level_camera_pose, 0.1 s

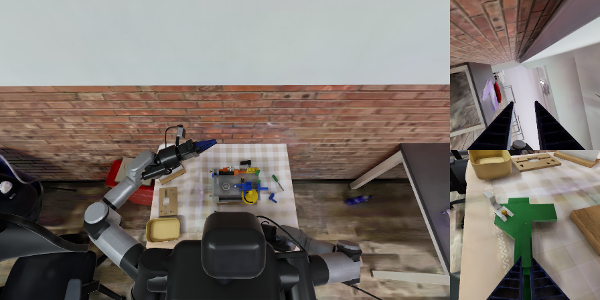R 46 1248 175, -85 47 24, 26 -4 97, 10. L -45 830 454, 92 -17 35, -10 -97 -22, 28. Camera 1296, 0 89 45, 100 0 0
R512812294415547524526496597010 L489708364592483535490403478028

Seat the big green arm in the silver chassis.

R512812294415547524526496597000 L490709357596487524500412452028
